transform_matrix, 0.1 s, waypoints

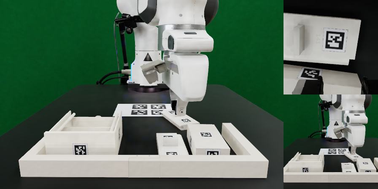R 539 58 81, 0 -1 -100, -99 -11 0, 29. Camera 999 -6 214, -97 -2 -23, -2 100 0
matrix: 0.109 -0.994 0.000 0.539 -0.994 -0.109 -0.007 0.058 0.007 0.000 -1.000 0.081; gripper: 0.029

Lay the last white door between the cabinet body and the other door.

matrix: 0.182 -0.983 -0.005 0.479 -0.983 -0.182 0.002 0.067 -0.003 0.004 -1.000 0.091; gripper: 0.035
